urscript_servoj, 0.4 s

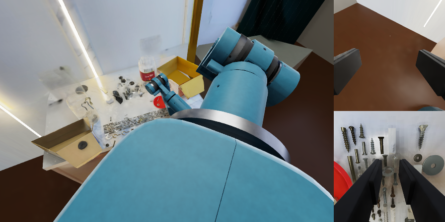R joints 109 -92 106 89 -15 -111 -66, 267 -589 21, -11 -11 -99, -72 69 0, 22. L joints -79 -88 105 -102 18 45 -21, 527 426 44, 74 2 -67, 0 -100 -3, 72. Torso joints 343. Base. Head -63 54. Camera 27 -56 841, 26 -52 -81, -89 -45 0
servoj([1.9062, -1.5988, 1.8534, 1.5471, -0.2688, -1.9328, -1.1461]) # right
rq_move(178) # right
servoj([-1.3815, -1.5394, 1.8336, -1.7783, 0.3178, 0.7912, -0.3723]) # left
rq_move(0) # left
set_torso([0.343])
set_base([0.000, 0.000, 0.0000])
set_head([-1.0978, 0.9485])

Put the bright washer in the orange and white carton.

servoj([1.8689, -1.6164, 1.7079, 1.5158, -0.4028, -1.8961, -1.1411]) # right
rq_move(181) # right
